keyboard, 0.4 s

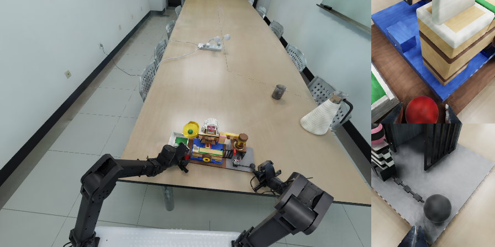R 378 788 380, -41 50 76, 87 -3 49, 0. L 18 796 468, 65 56 52, 61 2 -79, 38. Camera 820, 1 74 67, 100 -2 0

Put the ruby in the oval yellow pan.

L> r3 x38
